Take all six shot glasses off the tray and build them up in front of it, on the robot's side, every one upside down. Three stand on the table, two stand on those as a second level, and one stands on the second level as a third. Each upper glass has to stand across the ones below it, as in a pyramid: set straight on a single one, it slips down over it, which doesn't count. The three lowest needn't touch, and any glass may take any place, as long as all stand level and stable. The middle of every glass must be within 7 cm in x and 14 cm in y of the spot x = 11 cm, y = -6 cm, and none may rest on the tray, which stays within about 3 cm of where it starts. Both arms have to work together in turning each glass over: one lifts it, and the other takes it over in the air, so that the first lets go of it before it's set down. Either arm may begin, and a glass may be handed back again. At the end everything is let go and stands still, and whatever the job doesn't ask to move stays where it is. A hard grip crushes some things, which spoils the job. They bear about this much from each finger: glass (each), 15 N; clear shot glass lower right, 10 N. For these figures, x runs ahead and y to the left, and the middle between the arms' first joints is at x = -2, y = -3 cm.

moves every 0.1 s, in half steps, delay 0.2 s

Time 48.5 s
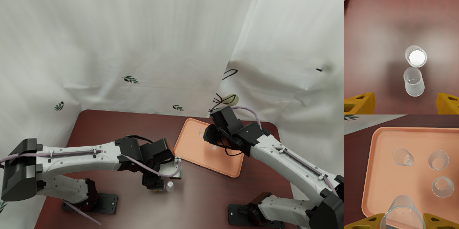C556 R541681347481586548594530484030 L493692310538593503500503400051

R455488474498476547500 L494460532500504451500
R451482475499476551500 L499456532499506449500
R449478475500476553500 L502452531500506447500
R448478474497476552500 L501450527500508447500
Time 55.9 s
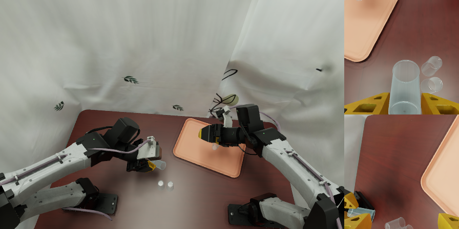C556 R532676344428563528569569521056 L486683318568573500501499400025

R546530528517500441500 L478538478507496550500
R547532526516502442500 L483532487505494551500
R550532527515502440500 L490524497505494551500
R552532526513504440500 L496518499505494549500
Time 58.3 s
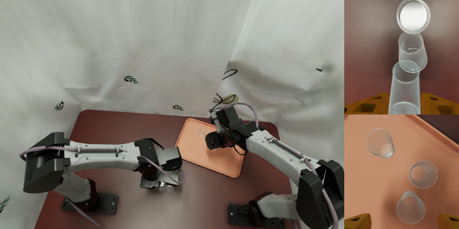C556 R549696351488592538596501529056 L485701309503600502493502400025

R506510498 L492504496
R504504501 L493502498
L496502499
hold
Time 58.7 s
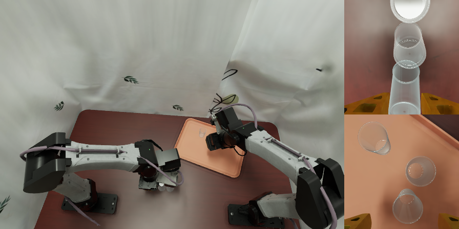C556 R550698350490592537596499529056 L483702308501600501494501400025

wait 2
R501508502 L500502500
R501518504 L502506499
R503530503 L506512498
R503536501 L508518497
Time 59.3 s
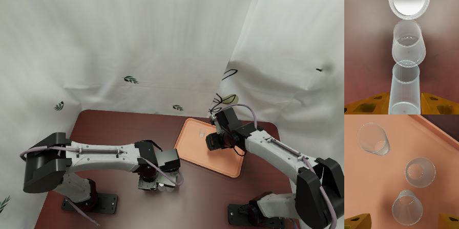C556 R550699350490592538596499528056 L483703308500600501494501400025

R503536501 L505520496
R503532501 L502520495
R503522501 L503516497
R504514501 L503514497
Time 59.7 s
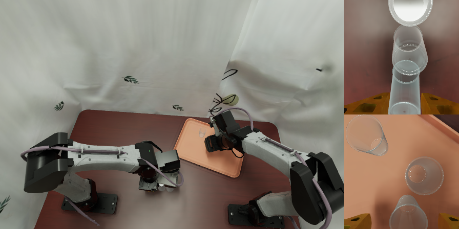C556 R550705351490592538596499528056 L483704308501600502494502400025

R503506501500498500486 L501512497
R503502501500498500486 L501510497
R503500501500498500493 L501508497
L501508497
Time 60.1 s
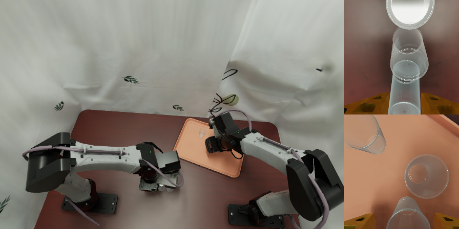C556 R550707351490592537596499528046 L484706308501600502494502400025

L501508497
L501508497
R500500500501498502486 L501506497501500502527
R500500500501498502486 L501502497501500502527
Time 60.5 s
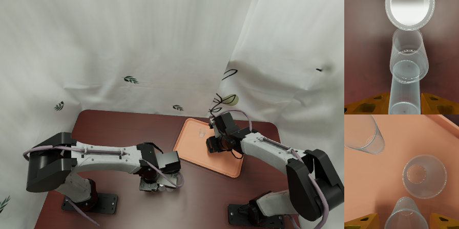C556 R550707351490592537596499528042 L484706308501600502494502400025

R500500500500500500494 L500500500500500500513
hold
hold
hold
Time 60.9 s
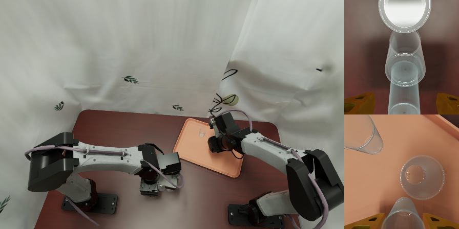C556 R551707351490592538596498529030 L484707307500600501494501400051

R491466512506500504500 L515474505502500493500
R487432524511500507500 L527448510504500488500
R486402526512500511500 L531426510505500479500
R482376532515500514500 L532410512505500471500
R482380521511500526500 L519420510503498461500
R481390513506498534500 L510436511501498455500
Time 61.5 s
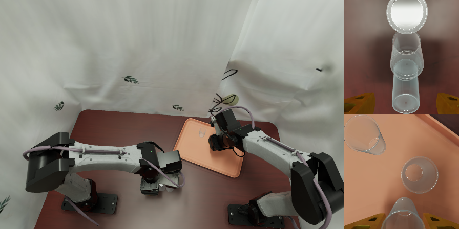C556 R550699352489592537596499529030 L485700308505600503494503400051

R471414502501498546500 L499454509500498451500
R454428497500496553500 L487470505497500455500
R444442490497494558500 L487476505495502455500
R438448488493496560500 L492474507494504453500
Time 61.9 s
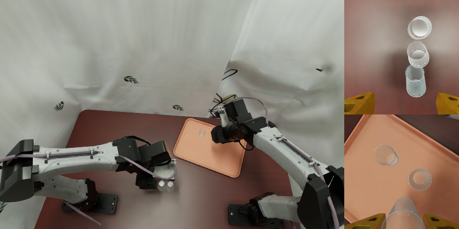C556 R549688352477590538595513527030 L486693310527596506499507400051

R437452484494496561500 L498470513494506453500
R438462475490498561500 L504466518495508451500
R441462472488498562500 L512458523497508448500
R439458472486498562500 L517454524496510446500
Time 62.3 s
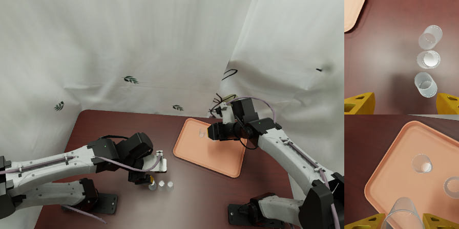C556 R541682352453580537588539528030 L484689315550586508505507400051

R440454474488496562500 L521450522496512446500
R442452474486496562500 L521448518498512446500
R443454471485496560500 L520446516497512444500
R445454470483496561500 L519444517497512444500
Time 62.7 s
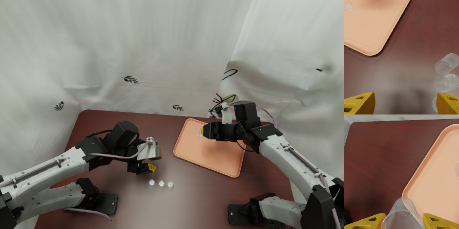C556 R533678350431563535572563528030 L486684323571569512510506401051

R446456468481494560500 L519446517495512444500
R445460464476494559500 L518448515493512445500
R444462462474492558500 L515454514488510447500
R447466464471492557500 L514460514484510448500
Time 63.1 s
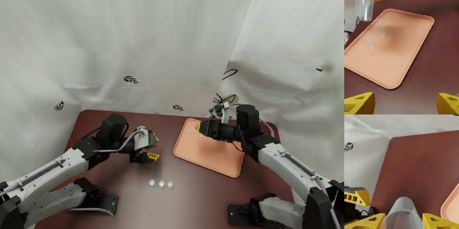C556 R525670350415538537549582530030 L489675332589543515512510401051

R448474467470492553500 L512462515481510452500
R452488472465492546500 L509472514477508459500
R466500480464494532500 L506488504474508473500
R477504489468496524500 L508494504474508486500
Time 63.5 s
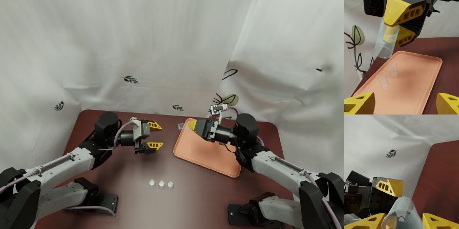C556 R515661346405506532517593532030 L493665339598509515514511402051

R483498493477498519500 L508490506481506490500
R483498495483500517500 L510482509490504491500
R484500497486500514500 L510480509493502492500
R487500500489502510500 L510480509495502493500
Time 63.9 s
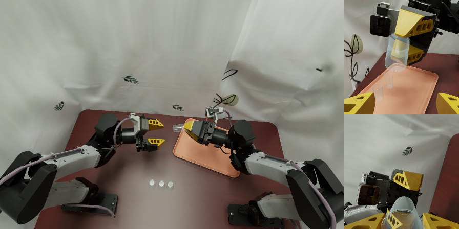C556 R512660344404497529505597523030 L494664340599503513513501401051

R492504501489502506500 L510474511500502494500
R494502500493502505500 L511472513
R494500500495502504500 L514466514505502496500
R494500500 L515464514505502496500
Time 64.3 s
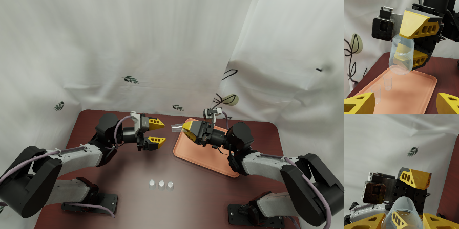C556 R511660344405495530501598521030 L495664341599502513513497401051

R495502498 L512472511
R496502499 L509478507
L508480506
L508480506
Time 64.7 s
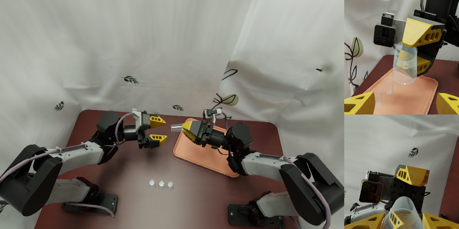C556 R511660344405494530500598519030 L496663342599501512512497401051

L506478506
L504484505
L503490501
L503496501
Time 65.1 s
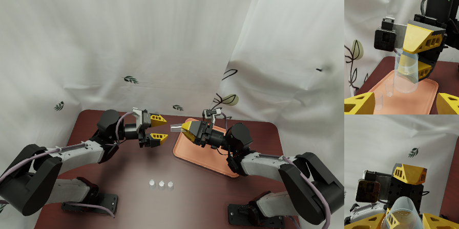C556 R510660344405494531500598519030 L496661343599500512512498401051

hold
hold
hold
hold
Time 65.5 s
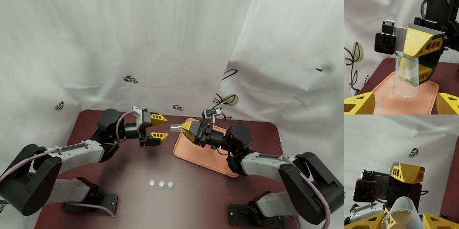C556 R510660344405494531500598519030 L497660343599500512512499401051

L508502499
L517502500
L527502503
L532500508
L527498510
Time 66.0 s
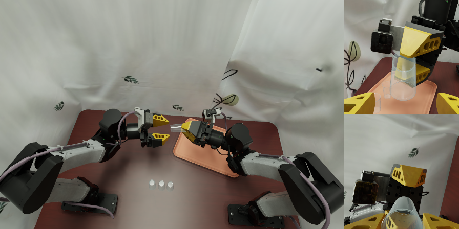C556 R510660344405494531500598519030 L500661342600501510510498400051

L519498510502494499500
L510496509504494499485
L503496508504496499485
L500496506504496499493
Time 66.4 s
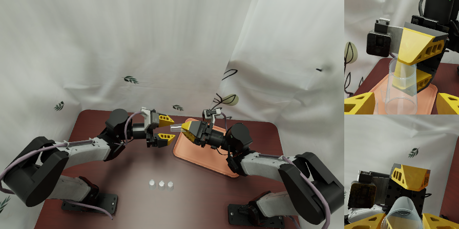C556 R510660344405494531500598519030 L503661343600501510510498401048

L499496504
L499496504
L499496504
L499498503502498499486
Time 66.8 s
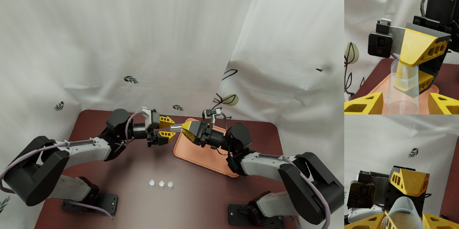C556 R510660344405494531500598519030 L504661343599501511511498401037

L501500502502500499486
L500500500502500499494
hold
hold
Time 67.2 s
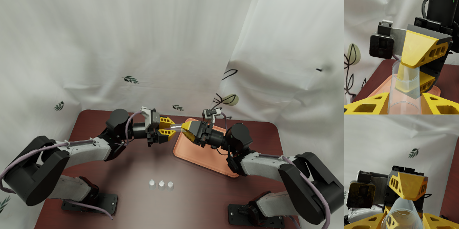C556 R510660345405494531500598519030 L504661343599500512512499401025

hold
R502500499500498500540
R502500499500498500540
R509500501500498500519 L493502498
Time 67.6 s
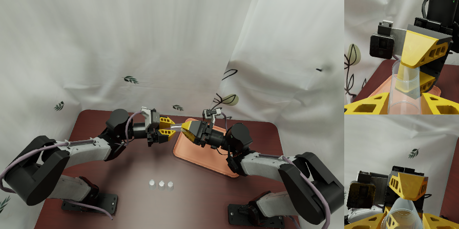C556 R510660345405494531500598519040 L504661343599500512512499401025

R516498503 L487502498
R530500502500498494500 L473504495498500507500
R549502506502500487500 L460504489498502513500
R553504507510498473500 L458504472504504524500
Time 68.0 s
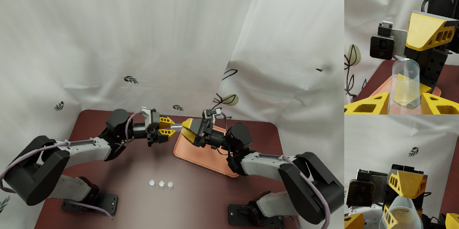C556 R511661344405495530500598518069 L503661344599501512512498401025

R550500504520494466500 L468502458509508531500
R541492507530488460500 L480496450516510535500
R535476515543486459500 L490488453523512536500
R533476520549484457486 L494494453525510540500
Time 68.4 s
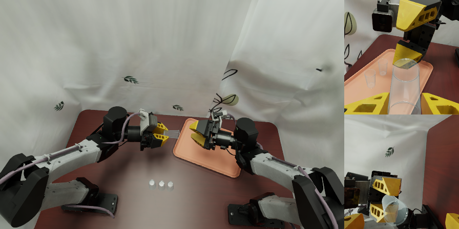C556 R520670345406516530518598505069 L497667339597521511513490401025

R535482526550484455486 L494500458525508542500
R536484530549484453493 L493504462523506543500
R536490536547486452500 L492508465520504544500
R540500541544488451500 L491510467518502545500
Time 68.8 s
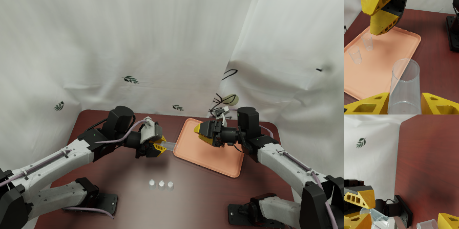C556 R526673346410538524541590511056 L495669329589546504507495400025

R543508544541490447500 L491512467516502545500
R546512545538490446500 L489516468514500546500
R548512545536492445500 L489522470511498549500
R549514544531492444500 L488524470509496550500
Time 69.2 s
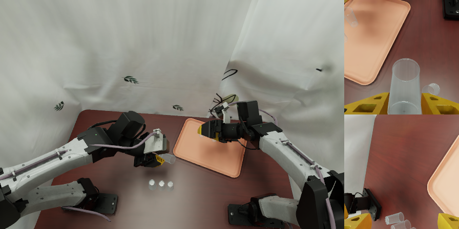C556 R531677348421557522561575524056 L494672320573568502502500400025

R549516544529494443500 L488522472507494550500
R549518542527492444500 L491518480506494549500
R550518540524494443500 L495516485506492547500
R547518537522492441500 L498514494506492547500
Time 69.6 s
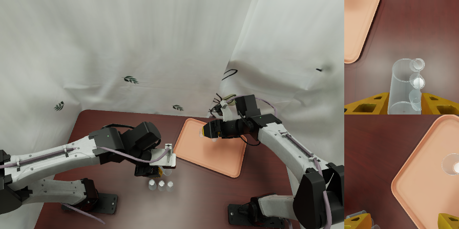C556 R538682352438575525578553533056 L493676312550587500496503400025

R547516537522494441500 L499514498506494547500
R549516538521494444500 L503512501506494547500
R551516535519494445500 L502512499504496547500
R544520533516496454500 L504516499504496541500
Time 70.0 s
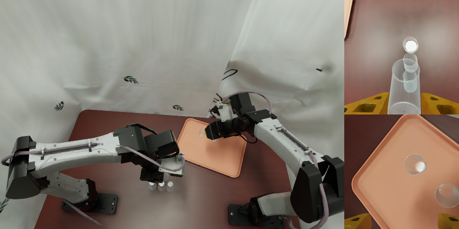C556 R545688355460587528588527540056 L493679309522597501494503400025

R534520530515496463500 L506520498505496532500
R521510524513498476500 L502514499505496520500
R514514516507498485500 L500516500504496511500
R509522507503500490500 L500516500502494506500
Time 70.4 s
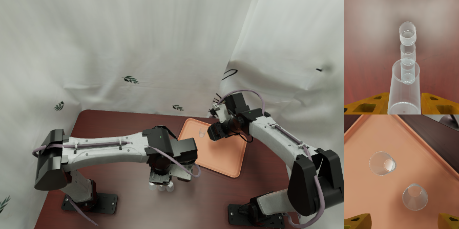C556 R550692359479592533590505544056 L494682308501600502492502400025

R507530502500500494500 L501522497502494506500
R506526498 L499522498499496504500
R504516499 L497522497500496506500
R503512501 L492524496500496506500
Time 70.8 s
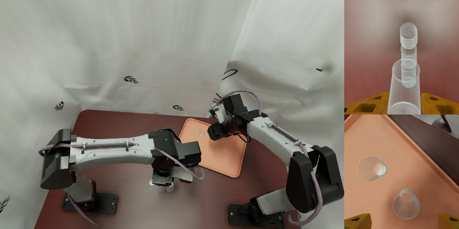C556 R551695361482592535590501544056 L496684308498600503492503400025

R502512499 L492528494498496507500
R502512499 L487530494498496507500
R501510497 L483530495499496509500
R502506499 L483526493497496510500
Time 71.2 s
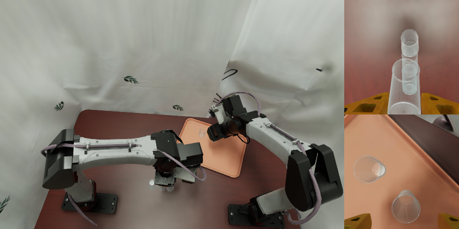C556 R551697361482592535590501544056 L498685308500600504492504400025

R502504499 L483520495499496509500
R502504499 L483518495499496509500
R504504499 L483518495499496509500
L483518495499496509500
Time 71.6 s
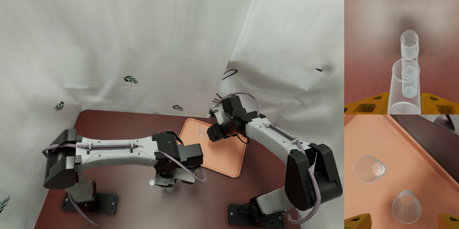C556 R551698361482592535590501544056 L498687308499600504492504400025

L483516495498496507500
L486512496498496507500
L491508499
L496504499
L496502499
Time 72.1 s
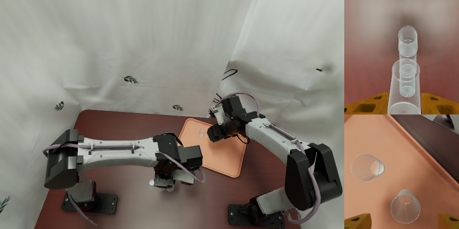C556 R551698361483592535590500544056 L496689307497600503494503400025

hold
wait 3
R499508503 L502504499
R499518503 L502508499
R501530502 L503514497
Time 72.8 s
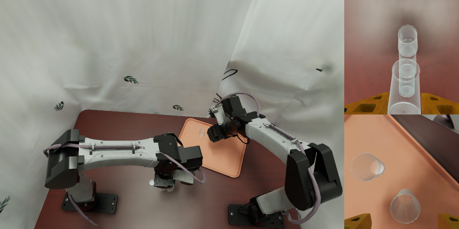C556 R551698361483592535590500544056 L496689307496600503494503400025

R500538500 L505520496
R500536500 L505518496
R500534500 L503516497
R500524500 L504512499
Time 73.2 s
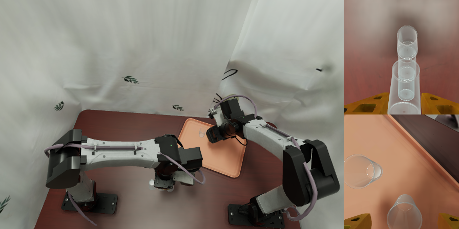C556 R551703361483592536590500544056 L496691307495600503494503400025

R500516500 L504510499
R499506498500500500486 L504506499
R500502500500500500486 L504502499
R500500500500500500494
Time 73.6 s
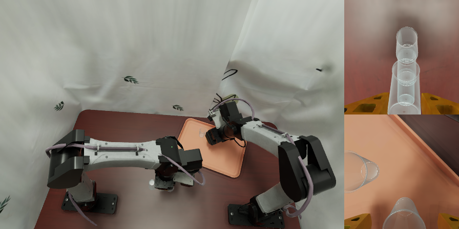C556 R551707361483592535590500544052 L496693307495600503494502400025

hold
hold
hold
R500500500500500500486 L502500499499502498527
R500500500500500500486 L502500499499502498527
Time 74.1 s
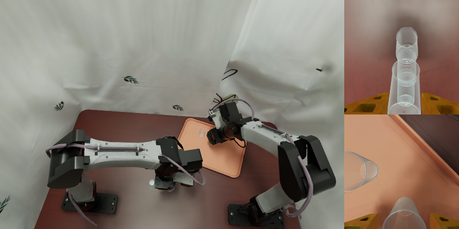C556 R551707361483592535590500544043 L496693307495600503494503400025

R500500500500500500493 L499500498500502500513
hold
hold
hold
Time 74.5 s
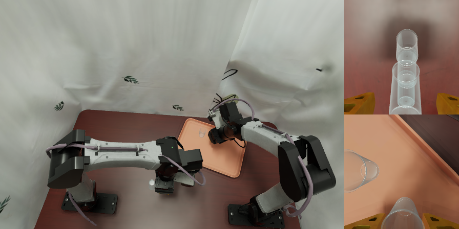C556 R551707361483592535590500544030 L496693307496600503494503400052

R496464512505500502500 L507474502502500493500
R492430524512500504500 L518448504502500489500
R490400527513500508500 L521428505503500480500
R488374532517500511500 L526410508503500471500
R487372524510502524500 L514416510503498461500
R486384514506502534500 L510426511502498451500
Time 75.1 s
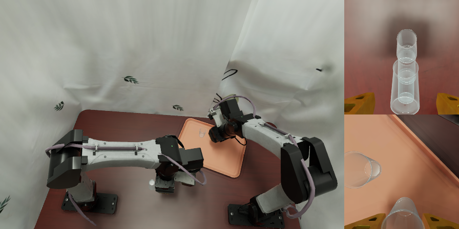C556 R551702362483593534590500544030 L497690307498600503494503400052

R474408499498502547500 L500444511500496447500
R463422490496502554500 L484462510496496453500
R448434480491502560500 L482472510495498455500
R442440474490504563500 L485474512494500453500
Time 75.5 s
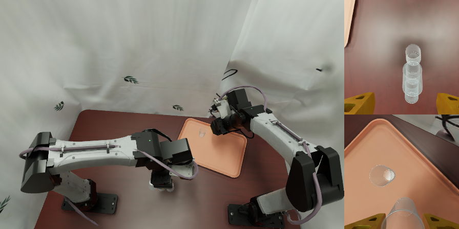C556 R549689362472590534589512544030 L498680309522597507497508400052

R440446468488506563500 L488474519495500451500
R444456462485506565500 L487476524495502451500
R446456460482506564500 L489474529495502451500
R444450462483504565500 L494470530495504449500
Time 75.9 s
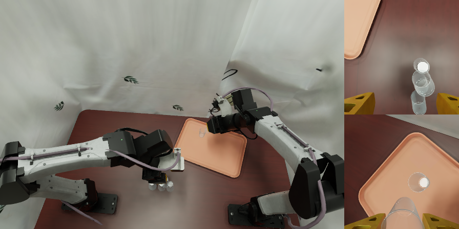C556 R541683359449580531583537541030 L496678313547588508503508400052

R445444464483504565500 L495466529497506448500
R444444462480504564500 L497464527496508446500
R445446458478502563500 L498464524498510446500
R447446457476502564500 L499464522498510446500
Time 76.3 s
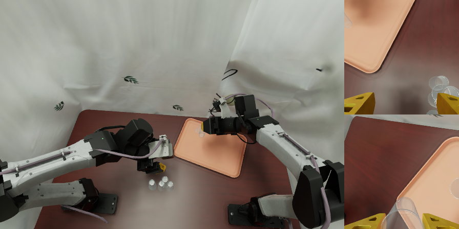C556 R533679356429563531570561537030 L495676322569572511509507401052

R446448453475500562500 L498464518496512446500
R447452451471498561500 L496464518495510444500
R449456450467498558500 L495464517495510444500
R454462453465498557500 L493466515492510446500
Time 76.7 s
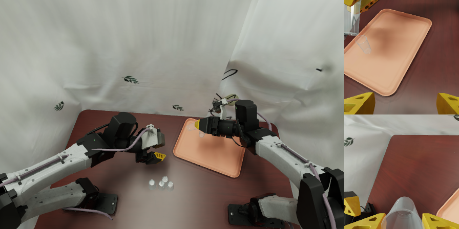C556 R524671354413538533548580536030 L495672330586548515512508401052

R455464456462498556500 L493470515487510450500
R460472463461498552500 L493482515482510455500
R473494478459498534500 L492494503479510469500
R481506490462502524500 L499496503476510479500
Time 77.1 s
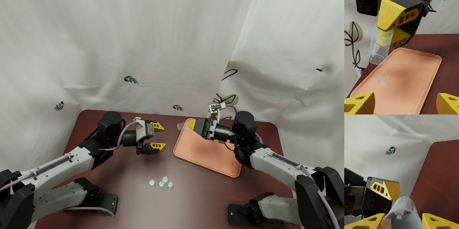C556 R516662347405508530519591536030 L494665338597517516515511402052

R485496495474504522500 L503488508481508483500
R485492495479504520500 L503484514486504484500
R492500501481504513500 L501490510488504489500
R497500503486504507500 L503492508490502495500
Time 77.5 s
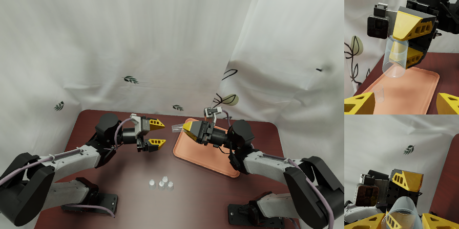C556 R511660344404496528503597524030 L495663340599502513513504401052

R499500504491504505500 L503490508490502497500
R501498502495502504500 L505480509
R501500502495502504500 L508476512
L508470512
